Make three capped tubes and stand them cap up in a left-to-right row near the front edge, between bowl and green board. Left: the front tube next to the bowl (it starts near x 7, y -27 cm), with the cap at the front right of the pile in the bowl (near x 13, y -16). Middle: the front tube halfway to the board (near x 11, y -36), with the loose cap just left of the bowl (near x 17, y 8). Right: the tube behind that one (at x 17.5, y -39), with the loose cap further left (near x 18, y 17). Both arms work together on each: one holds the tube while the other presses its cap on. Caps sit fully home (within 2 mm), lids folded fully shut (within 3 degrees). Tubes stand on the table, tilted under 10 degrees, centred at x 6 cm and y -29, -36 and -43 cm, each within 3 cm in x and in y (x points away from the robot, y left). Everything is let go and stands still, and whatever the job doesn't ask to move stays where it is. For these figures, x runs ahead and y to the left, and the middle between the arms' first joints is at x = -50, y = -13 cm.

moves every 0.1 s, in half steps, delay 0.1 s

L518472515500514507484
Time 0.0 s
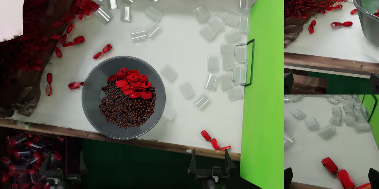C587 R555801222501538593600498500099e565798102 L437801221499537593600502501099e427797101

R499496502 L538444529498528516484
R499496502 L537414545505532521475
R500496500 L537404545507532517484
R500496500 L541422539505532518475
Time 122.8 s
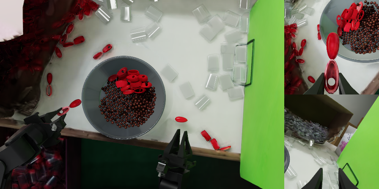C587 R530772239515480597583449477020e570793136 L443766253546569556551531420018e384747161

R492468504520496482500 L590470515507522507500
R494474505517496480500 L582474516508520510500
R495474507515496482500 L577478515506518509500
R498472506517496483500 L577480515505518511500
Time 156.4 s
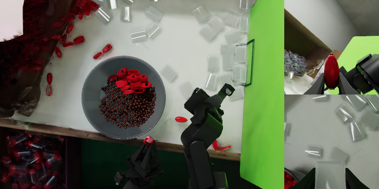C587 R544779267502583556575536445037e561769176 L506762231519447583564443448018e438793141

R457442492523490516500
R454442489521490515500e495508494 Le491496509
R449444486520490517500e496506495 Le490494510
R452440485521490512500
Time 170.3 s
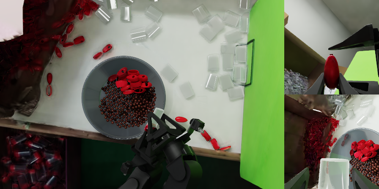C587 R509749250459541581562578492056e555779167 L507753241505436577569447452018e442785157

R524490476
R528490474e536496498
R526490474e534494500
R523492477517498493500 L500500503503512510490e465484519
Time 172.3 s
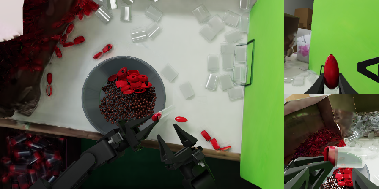C587 R517756240447502585581530550056e585785142 L511759249581476553551487415018e412758176

R516526519510502475500e519488504 L492514526495504528490
R517522522509504477500 L490508527495504528490
R515518520510502473500 L492508526494504530490
R517518522508502471500 L497514522494502530490
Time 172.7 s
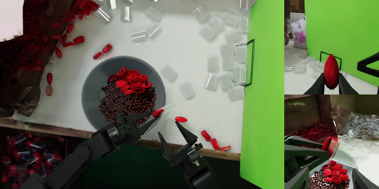C587 R518761242447505585584512552056e588783143 L511761252588496548548493412018e411752179

R515518523506502470500 L498512520492502529490
R515518523504504471500 L501510520492502529490
R515516523504506471500 L501508523494502530490
R513514524505506469500 L505508521492500529490
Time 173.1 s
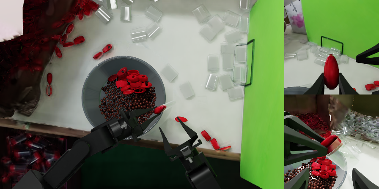C587 R519764245450512586586493551056e591779147 L512763254588518545546498411018e411745184

R513514526502506470500 L508508520492498529490
R515512528500508468500 L516506516492500529490
R513510526501510471500 L522502513494500525490
R509506519501506481500 L522498511497500515490e527490514
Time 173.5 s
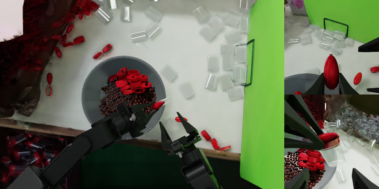C587 R519767249457522588584474548056e591776152 L511765257581540543546503411018e413738187

R507506517500504486500 L517502507496500512490e523498509
R509506519500506486500 L514506508496498512490
R508504520500506486500 L515502510496496512490
R503504520500506486500 L515500510498498513490
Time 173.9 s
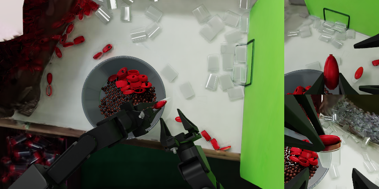C587 R520769251463527589582466545056e591774155 L512767258575550542546505411018e415736189

R500502517501504488500 L518494510500500510490
R502500511502502494500 L515500506
R507500507 L512504504
R507500507 L510506502
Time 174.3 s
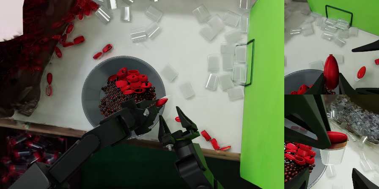C587 R519770253466529589581461544056e590773157 L513765259573554543546507412018e417733191

R507498507 L510506502
R508498506 L510506502
R508498506 L510506502
R507498507 L510506502
R508498506 L509504501
R508498506 L504502501
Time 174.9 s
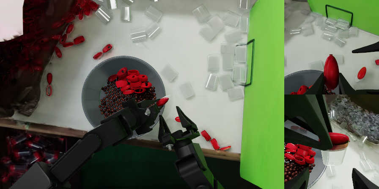C587 R519770253466529589581461544056e590773157 L514765259572554543547507412018e418734191

R508498506
R507498507
R507498507
R507498505
R507496505
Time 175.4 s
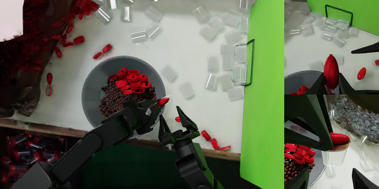C587 R520770253466530589581461544056e590773157 L514765259572554543547507412018e418734191

R507496505
R507496505
R507496505
R504496505
R503500502
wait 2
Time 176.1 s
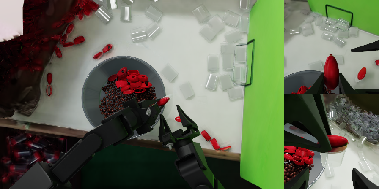C587 R520769254466529590581460543056e590773158 L514765259572554543547507412018e418734191

R498500510500500503500
R492498521501500506500
R489500526
R484500523501502506500
R489502512
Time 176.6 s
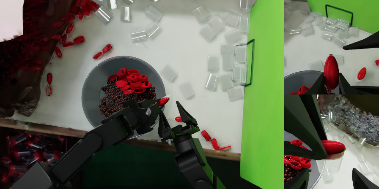C587 R519769257466527590582461542056e588773159 L514765259572554543547507412018e418734191

R492508511
R494506513
R491504513
R489504512
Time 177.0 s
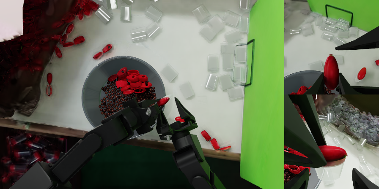C587 R518770260467527590583462542056e586773161 L514765259572554543547507412018e418734191

R489504512
R491506513
R491504509
R493502503
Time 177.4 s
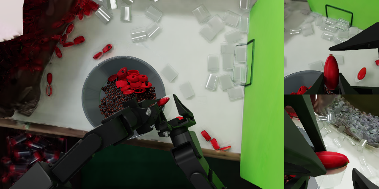C587 R517770262467526591583462541056e585772163 L514765259572554543547507412018e418734191

R494500498
R494500498
R494500498
R494500498
R494500498
R494500498
R494500498
hold
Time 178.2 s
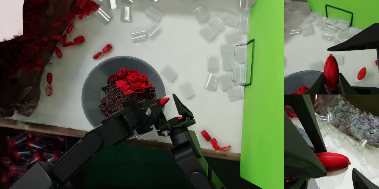C587 R517770262467527590583462542056e584772163 L514765259572554543547507412018e418734191

hold
hold
hold
R504500501500498500478 L498504499
R509500501500500500478 L495506497
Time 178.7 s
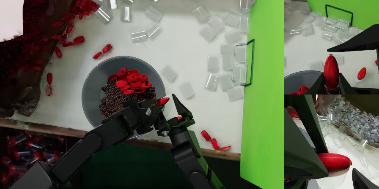C587 R516770262466527590582462542050e584772163 L514765259572554543547508412018e418734191

R512500504500502500490 L494504498
R509498501 L494500498
R509496501 L496500499498498499514
R510496502 L496502499498498499513
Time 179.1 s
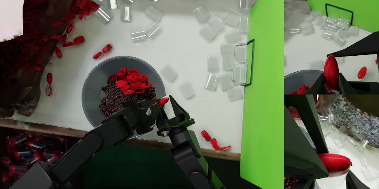C587 R516771262466527590582462542038e584772163 L514766259572555543547508412019e418734191

R510496502500502500506 L494498498500500500510
R509496504 L495496494
R509496504 L482482490
R509496504 L473470483501502498500
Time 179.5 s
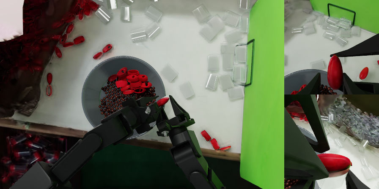C587 R516771262466527590582462543038e584772163 L513766260571555544548508413028e418734191

R510494502 L464466475
R510494502 L461466475
R531504495498510506500 L442470481500492497500
R554514486495518511500 L427472483500484497500
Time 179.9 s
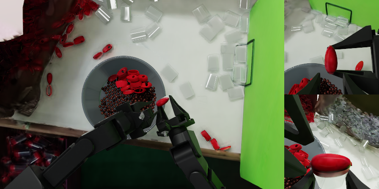C587 R517771262467527590583462541038e585773162 L508762256571556543548507413029e412733188

R563526476494520513500 L417474478500484497500
R563534473494518513500 L420488475497484498500
R556530476494518513500 L422492479497484498500e441520456
R555522480495518511500 L427492483497484498500e447520458
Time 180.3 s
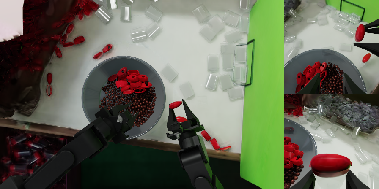C587 R527775259477528593590471531038e586776156 L493758255565556552559506420029e400733182

R548522480496516512500 L424498490498480496500
R545526481496516512500 L420502492500480500500
R543530481495516511500 L417506496499480502500
R539532483495516511500 L420510500497480500500
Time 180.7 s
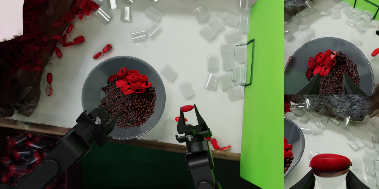C587 R536780257486529595595478521038e587780150 L479759255557556559570503429029e392736176

R538532485496516512500 L422514504498478499500
R535536485494514513500 L421518505498478499500
R521528488494508508500 L447514499499486502500
R521526491495510507500 L446512504499486502500e481512475
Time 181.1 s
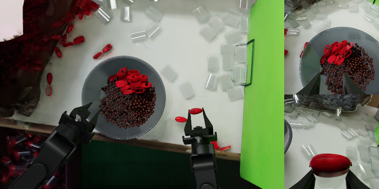C587 R542785254493531595598484513038e586783145 L465762256548558566580501440029e387737170

R526532491497514508500 L438514505498482499500
R527544490494514508500 L420526510496476499500
R522540489493510507500 L433522504496482502500
R523538492495510507500 L431520510499480502500
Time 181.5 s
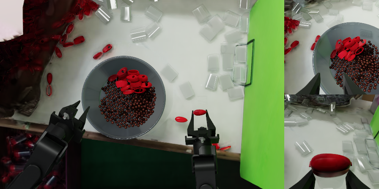C587 R545789253498532595599489506038e585785143 L456766258541559570586500450029e385740167

R525540493494514508500 L422526514497478500500
R524554490491514509500 L410538513493474503500
R521558491493512510500 L406544515493472503500
R523560492491514509500e472520478 L418544513496476502500
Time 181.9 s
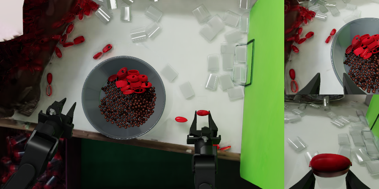C587 R548795253503533594600493499038e582787141 L445771261531560574593499462029e383741164

R520556492493514507500e471518482 L424542510496478502500
R513558492494514508500 L427548510496478502500e497522483
R515566493491514509500 L428552513496476502500e503526485
R512560494493512507500 L447548509494480498500
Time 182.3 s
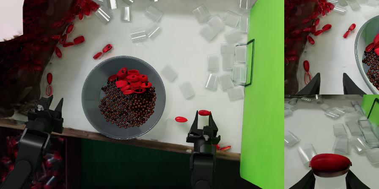C587 R551803253509535593600498491038e577789139 L433779264519562576597500476029e383744162

R509538491493506503500 L466552510496484499500
R509522491496502502500 L471554514498484499500
R510512492 L470556508496486499500
R511514491 L467564506494486501500
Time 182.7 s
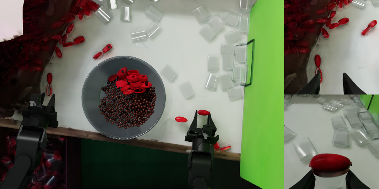C587 R551807253511536593599500488038e575790139 L426788266511563577599499487029e385748162

R511514491 L469562510497486500500
R513514492 L477564508496488499500
R510514492 L486542500496492499500
R506510495 L488532499497494500500
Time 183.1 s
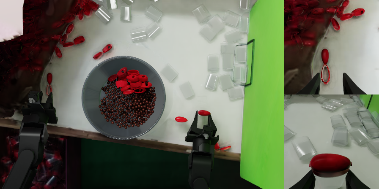C587 R551808253511537592599500488038e575790138 L421799268505565576600499495029e388752163

R506508495 L490528503500496500500
R508508496 L493536503497496500500
R506508495 L494534498496496499500
R506508495 L494528498
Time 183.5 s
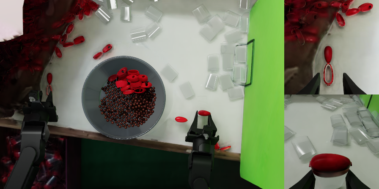C587 R551808253511537592599500488038e575790138 L420804269502565576600499498029e391753164

R506508495 L494524498497496500500
R506508495 L497524498
R506508495 L501522498
R504506498 L497522498
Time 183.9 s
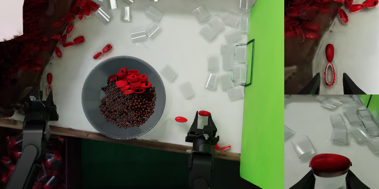C587 R551809252512537592599500488038e575790138 L420807270501565576600499500029e392754165

L495520497498498499500
L495514497e506512495
L498508496
L501504498
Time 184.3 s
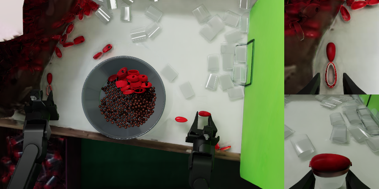C587 R551809252512537592599500487038e575791138 L419809270500565576600499500029e393755165

L498502496
L498502496
hold
hold
L500502497
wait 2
